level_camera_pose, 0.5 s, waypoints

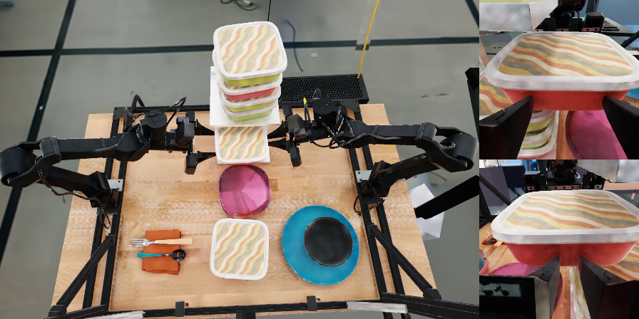R 90 759 380, -95 29 -7, -7 4 100, 17. L -76 752 365, 95 29 8, 9 -1 -100, 65. Camera 968, 0 92 38, 100 0 0
R523690345405529493493504600017 L481688341595529508509499400065

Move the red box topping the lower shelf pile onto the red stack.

R522688337404529494495503600017 L481687334596528507507499400066
